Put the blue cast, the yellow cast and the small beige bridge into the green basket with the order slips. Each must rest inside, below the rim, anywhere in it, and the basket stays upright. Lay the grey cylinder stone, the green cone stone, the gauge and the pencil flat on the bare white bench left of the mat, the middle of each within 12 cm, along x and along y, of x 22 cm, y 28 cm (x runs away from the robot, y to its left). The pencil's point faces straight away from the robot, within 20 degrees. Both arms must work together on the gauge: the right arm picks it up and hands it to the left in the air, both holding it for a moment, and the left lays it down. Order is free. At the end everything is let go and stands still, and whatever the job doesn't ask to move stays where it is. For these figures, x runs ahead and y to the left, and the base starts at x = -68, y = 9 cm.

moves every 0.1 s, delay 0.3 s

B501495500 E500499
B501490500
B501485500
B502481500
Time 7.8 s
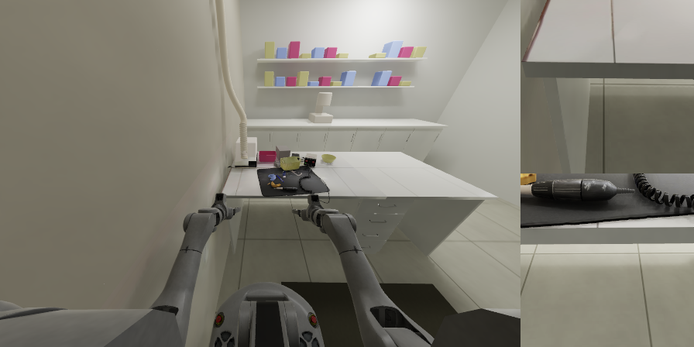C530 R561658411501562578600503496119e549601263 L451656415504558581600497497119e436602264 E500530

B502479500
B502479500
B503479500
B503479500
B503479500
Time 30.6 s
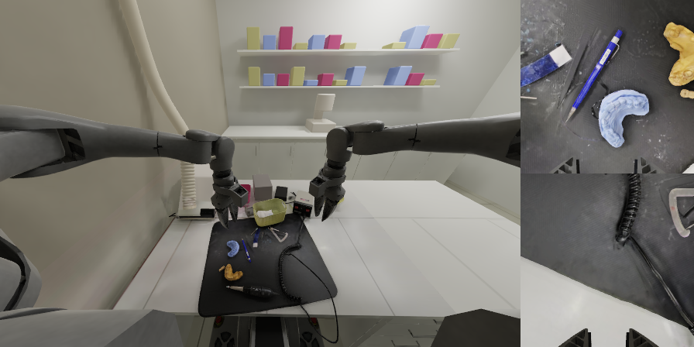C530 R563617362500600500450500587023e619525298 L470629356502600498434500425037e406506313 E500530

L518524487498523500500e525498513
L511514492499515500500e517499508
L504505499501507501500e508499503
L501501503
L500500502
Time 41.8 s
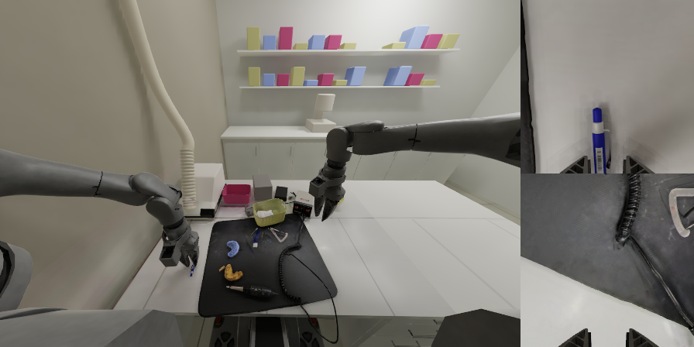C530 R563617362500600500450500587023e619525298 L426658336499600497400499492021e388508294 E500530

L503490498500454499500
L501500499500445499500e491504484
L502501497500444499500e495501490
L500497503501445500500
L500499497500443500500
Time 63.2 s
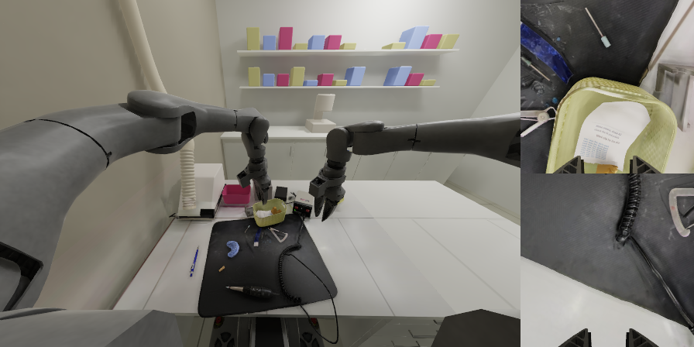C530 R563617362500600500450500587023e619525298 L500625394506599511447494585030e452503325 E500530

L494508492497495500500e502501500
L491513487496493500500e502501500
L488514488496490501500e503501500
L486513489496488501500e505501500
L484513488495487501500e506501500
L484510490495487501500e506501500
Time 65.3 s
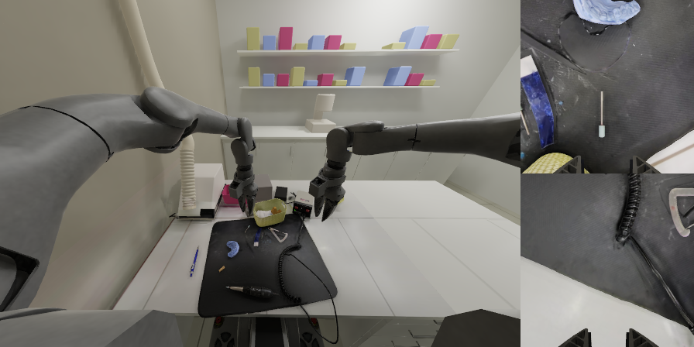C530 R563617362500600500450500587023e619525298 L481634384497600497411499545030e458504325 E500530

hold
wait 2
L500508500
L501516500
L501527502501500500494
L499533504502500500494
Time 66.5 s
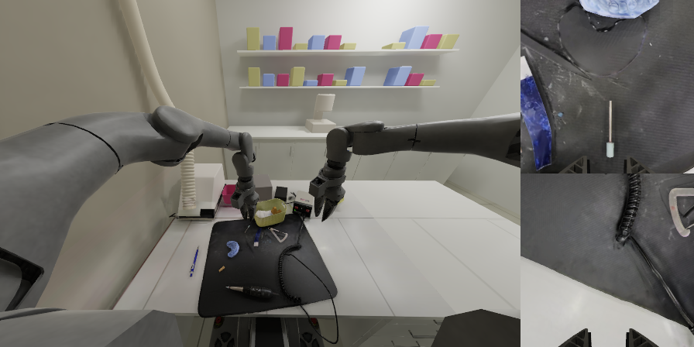C530 R563617362500600500450500587023e619525298 L481651382498600496411500545021e460514326 E500530

L499515503
L498508504
L498505503
L498502504501501501480
L498501504501501501480
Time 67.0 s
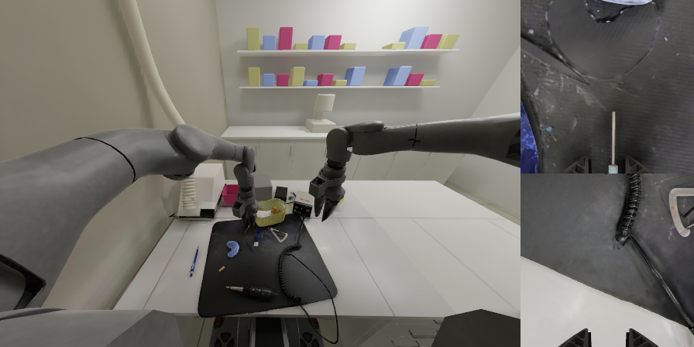C530 R563617362500600500450500587023e619525298 L482659382498600496411501545021e464522326 E500530

L497501503
L496501501
L496500501
L497494501
L498488502
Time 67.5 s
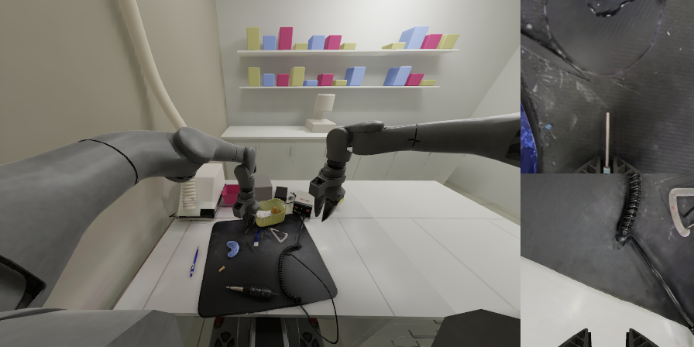C530 R563617362500600500450500587023e619525298 L483660383498600496411500545005e465522326 E500530

L500473502
L502462501
L495467499501497499496
L488477495501494499496
L480479492501490499496e472466497
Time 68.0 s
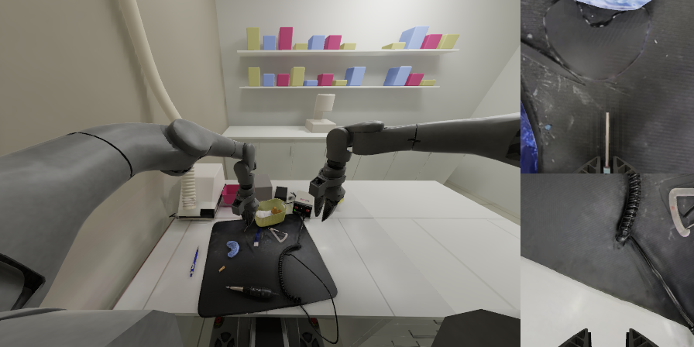C530 R563617362500600500450500587023e619525298 L481654383497600496411499546005e462517326 E500530

L475476490501488500496e470463494
L485481499502493500496
L496491504502497499496
L500498503
L501498502
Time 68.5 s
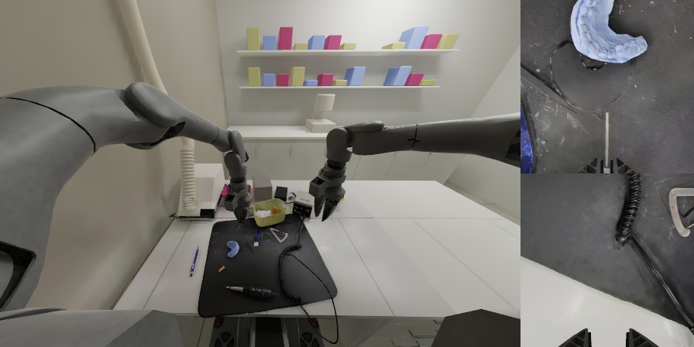C530 R563617362500600500450500587023e619525298 L473642377497600496406499534005e451503326 E500530

L501498503
L500499503
L500499502
L501499502
hold
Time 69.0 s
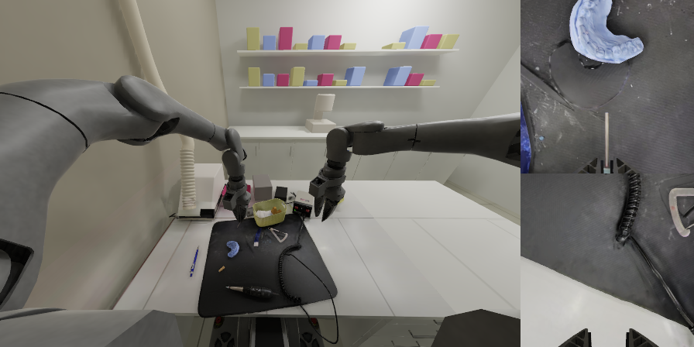C530 R563617362500600500450500587023e619525298 L473642377498600496406499533005e449501325 E500530

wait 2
L496501501e498500500
L485501503501497501496e490499500
L467503505502493502496e477498499
L453504504503489501496e465496497
L443505501503486501496e455496493
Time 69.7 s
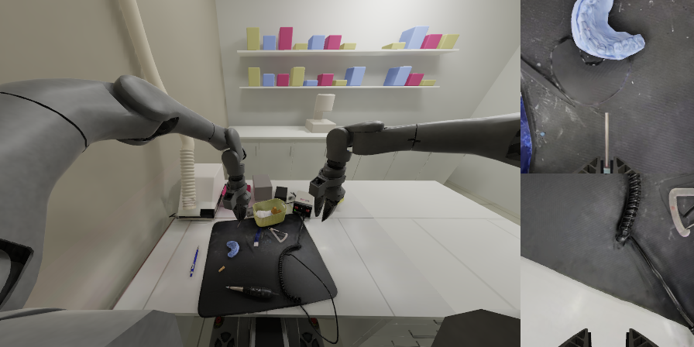C530 R563617362500600500450500587023e619525298 L472642378498600497405499532005e447501325 E500530

L437505497503483501496e448497489
L434507489503480500496e442499483
L433509480502479500496e439500477
L438510472502478500496e439503471
L445511464501477499496e441506466
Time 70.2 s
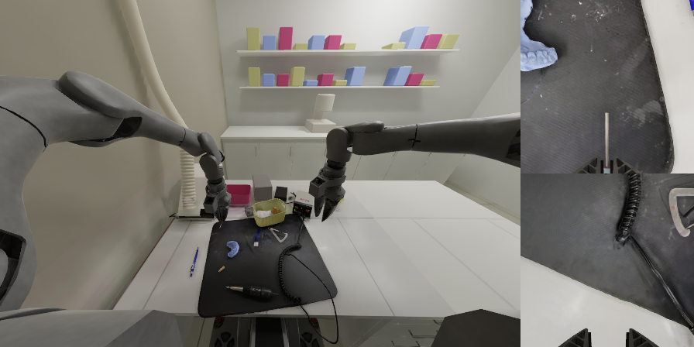C530 R563617362500600500450500587023e619525298 L443645377495600502400495506005e426500320 E500530

L456511458500477498496e444509461
L467511455499478497496e450512458
L477511454499479496496e456514457
L486509456498481496496e463515458
L495506461498483496496e471515462
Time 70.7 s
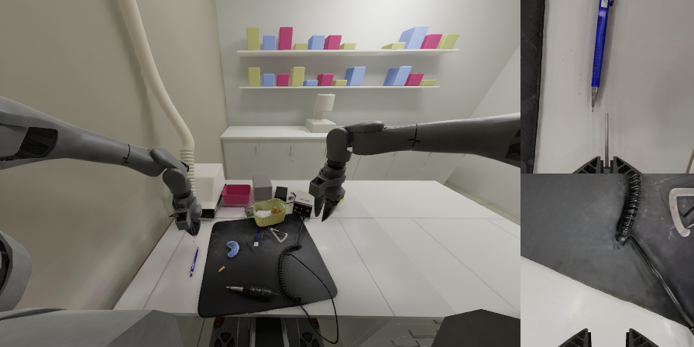C530 R563617362500600500450500587023e619525298 L417651359495600500405495468005e399503305 E500530

L501505467499486496496e478513467
L503504476499490497496e485510475
L503501488499494498496e491507485
L502500495e496503493
L501501497
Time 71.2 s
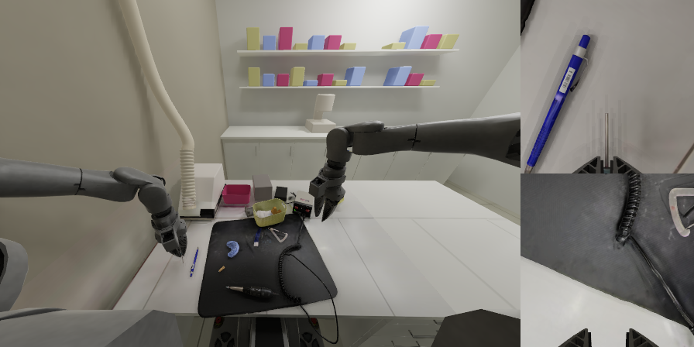C530 R563617362500600500450500587023e619525298 L413655340501600496417498445005e385509289 E500530

hold
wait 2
L502509500
L503519500501500500496
L500517499
L497510499
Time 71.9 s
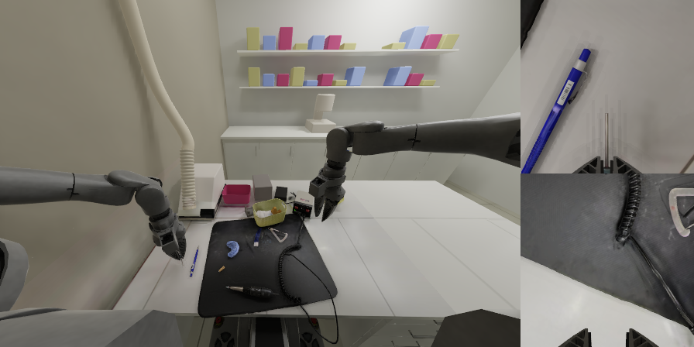C530 R563617362500600500450500587023e619525298 L414655339502600496418499443005e383510287 E500530

L496504501500501501514e505494508
L496502501500501501513e505494507
L499497507501501501511
L500498504
L500499502
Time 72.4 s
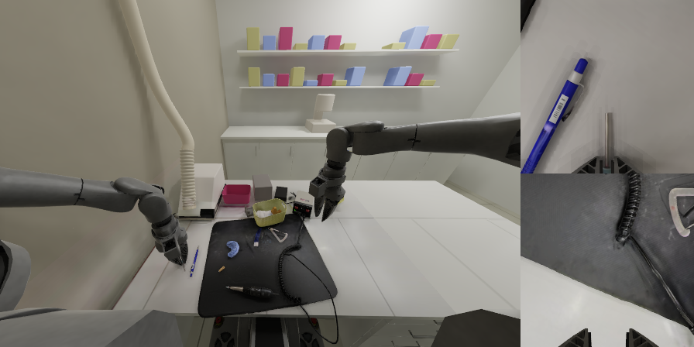C530 R563617362500600500450500587023e619525298 L414660338502600496418499443015e385511290 E500530

hold
hold
L499494501
L499488501
L501474499
L503464497
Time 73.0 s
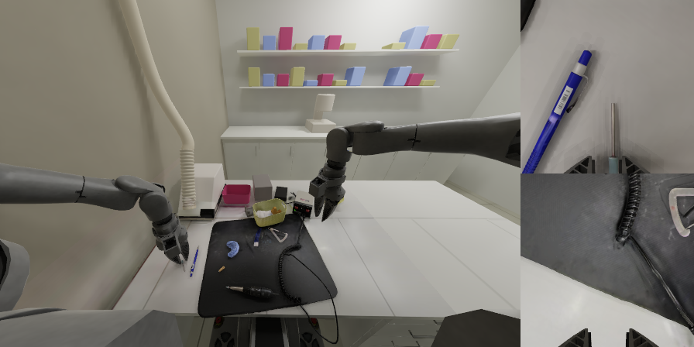C530 R563617362500600500450500587023e619525298 L414659339501600496418499443016e385509290 E500530

L504474500501523498500
L504490501501546498500e512481516
L499499497499556501500e519479527
L497496500499557502500
L498499496498533501500
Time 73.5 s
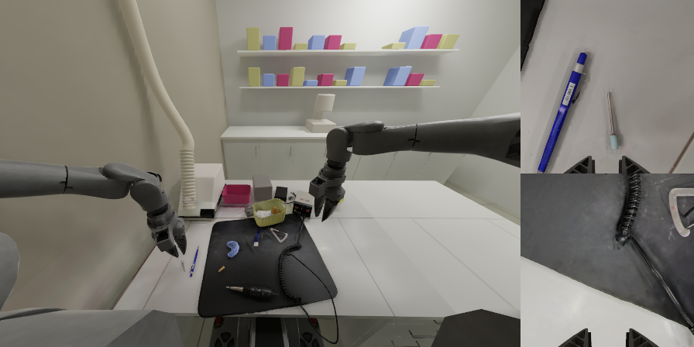C530 R563617362500600500450500587023e619525298 L415650339502600497404501471016e384506286 E500530

L498502491497509501500
L498501498
L497500499
L498500499
L498500499
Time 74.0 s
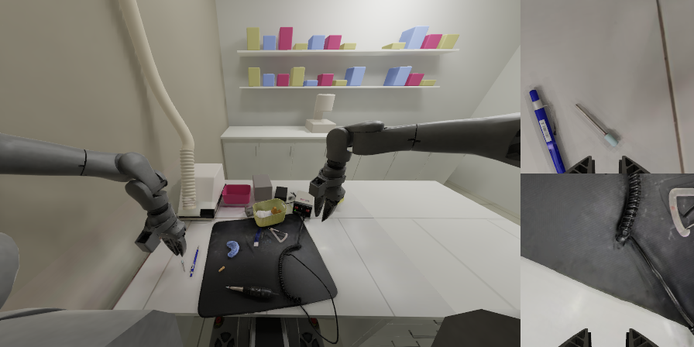C530 R563617362500600500450500587023e619525298 L414649340499600496402500519016e389501293 E500530

L498500500
hold
hold
hold
hold
L505500500500502500500e501500502
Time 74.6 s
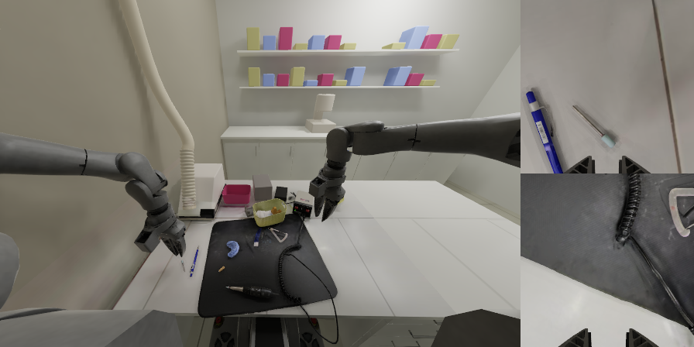C530 R563617362500600500450500587023e619525298 L414649340499600496402500519016e390501294 E500530

L519498500499509501500e506501510
L539498498498517503500e512504520
L555500491498524503500e518508528
L570503479496528501500e521513531
L576503476497529500500e523517531
L573505471497526499500e522520528
L561504470497521498500e518519522
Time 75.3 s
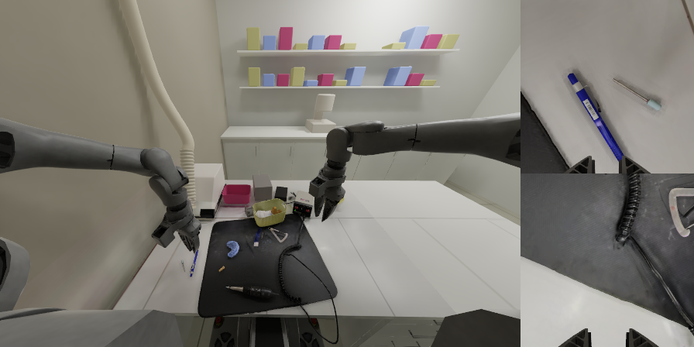C530 R563617362500600500450500587023e619525298 L434645342495600499413496549016e395503302 E500530

L539503476497514498500e511514513
L517503484497506499500e504507505
L504502491
L501500495
L501500496
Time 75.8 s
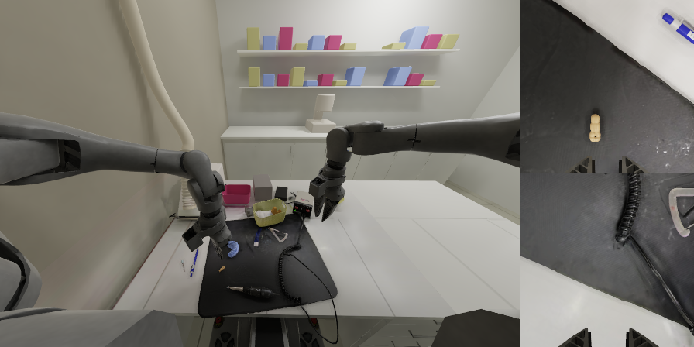C530 R563617362500600500450500587023e619525298 L459646335496600499432498573016e403509311 E500530

L501500496
L502499496
L501499497
hold
hold
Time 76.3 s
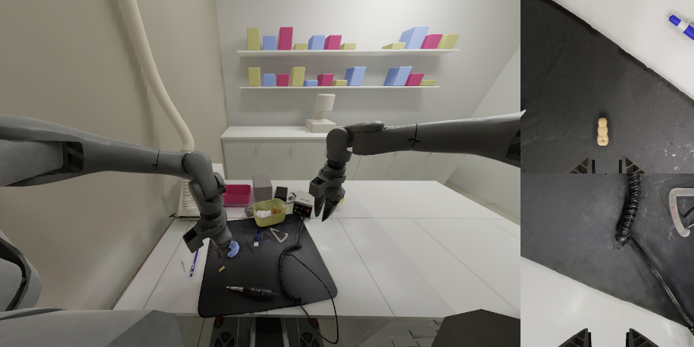C530 R563617362500600500450500587023e619525298 L459646334496600498432499573016e403510312 E500530

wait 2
L498509498501500499505
L496519495501499499505
L495530495501499500506
L495536495
L497527496
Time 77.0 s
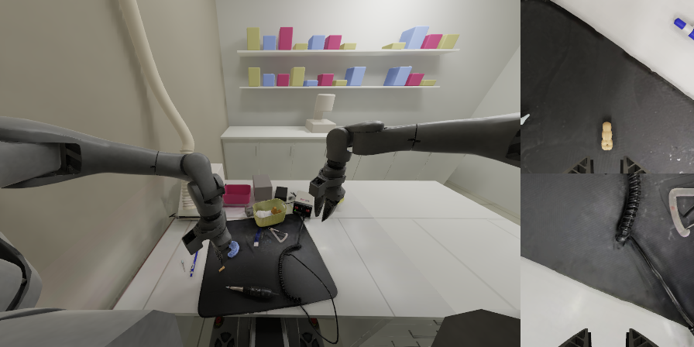C530 R563617362500600500450500587023e619525298 L459648333497600498432499573019e402511311 E500530

L499517498
L500509501
L499506501
L499504502500500500477
L499503503500500500477
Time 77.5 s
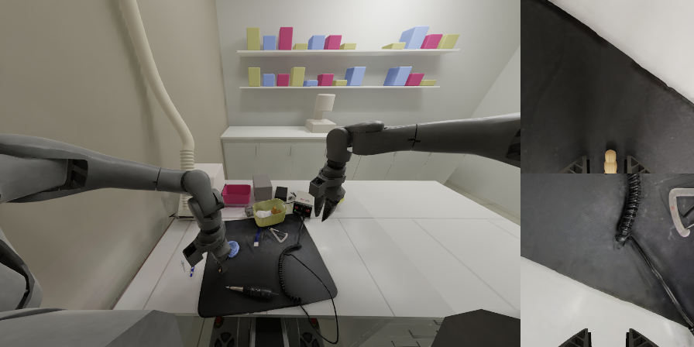C530 R563617362500600500450500587023e619525298 L458659331497600498431499573023e402518312 E500530

L499503503501500500493
L498502503501500500494
L498502503501500500494
L498496503
L499490503
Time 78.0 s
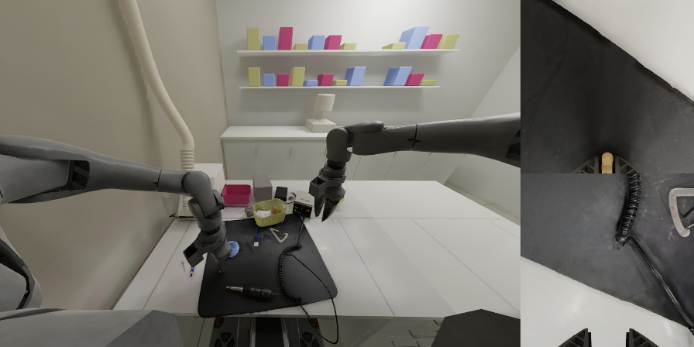C530 R563617362500600500450500587023e619525298 L458660331497600497431500573007e402518312 E500530

L499475502
L499464501
L505467512501496500494
L512476520502492499494e508480504
L520476530503487498494
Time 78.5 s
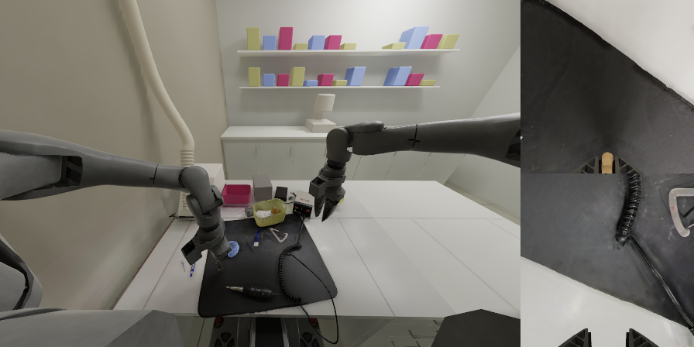C530 R563617362500600500450500587023e619525298 L458653330497600497431500572007e401515311 E500530

L524471535504484498494
L526469538504483498494
L527469538504483497494
L527469538504483497494
L527469537503482497494
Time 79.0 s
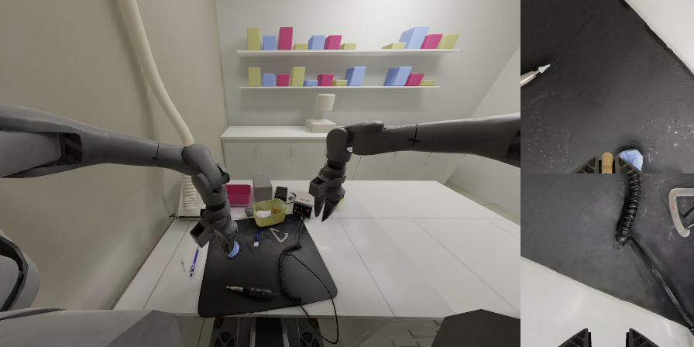C530 R563617362500600500450500587023e619525298 L466639339500600499418501557007e405505312 E500530

L516481524501468498494
L505493512499454498494
L498500504498449497494
L497500503498448497494
L496501501498469499494e500493498
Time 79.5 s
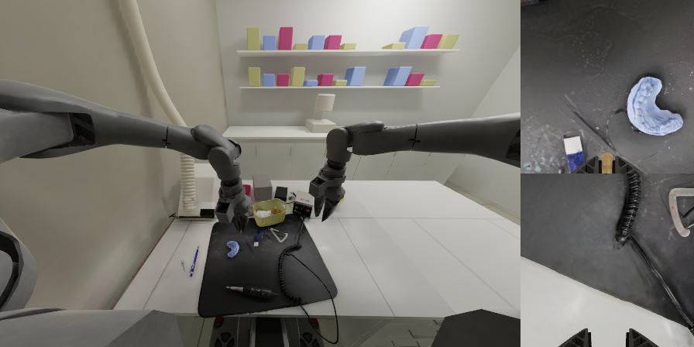C530 R563617362500600500450500587023e619525298 L478627352505600502401505516007e410499314 E500530

L498502501499490500494e505492500
L500498504
L500499504
L500500503
L500500502
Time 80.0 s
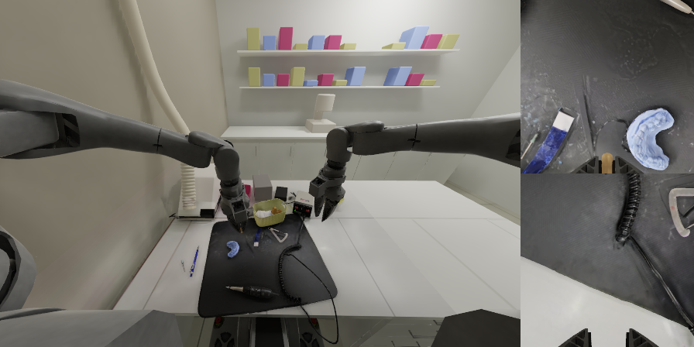C530 R563617362500600500450500587023e619525298 L478627351507600502407507463007e408498312 E500530

hold
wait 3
L501501504e502500501
L505503515501500500494e509501506
L512506527502501500494e518503513
L521508536502502499494e527506518
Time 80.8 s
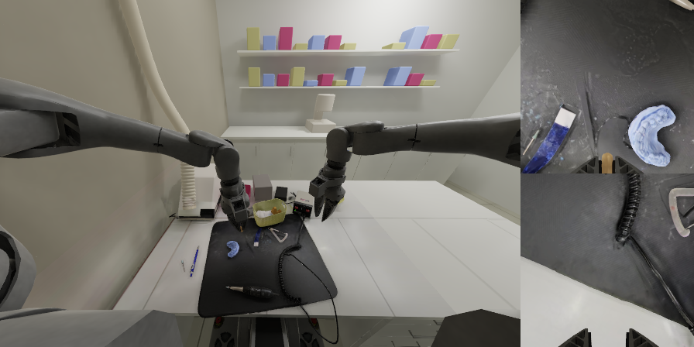C530 R563617362500600500450500587023e619525298 L478627353507600502408507462007e410498313 E500530

L529509543503503498494e535508521
L536509545503503498494e540510521
L542508544503504497494e544513520
L547508539503504496494e544514517
L547507532502504496494e542514513
